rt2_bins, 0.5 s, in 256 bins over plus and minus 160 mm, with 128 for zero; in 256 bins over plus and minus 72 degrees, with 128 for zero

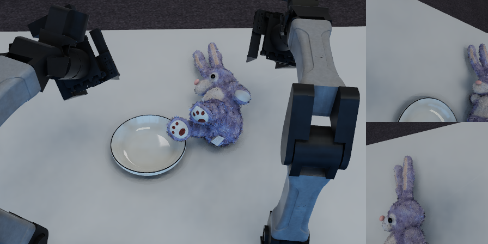R 403 -241 204, 67 20 -71, -1 -96 -27, 68. L 304 115 230, 73 -13 -67, 18 -91 38, 74. Camera -416 -58 913, 67 0 -74, 0 -100 0

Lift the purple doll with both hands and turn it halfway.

0 183 149 94 162 140 134 21 97 26 124 81 140 153 1
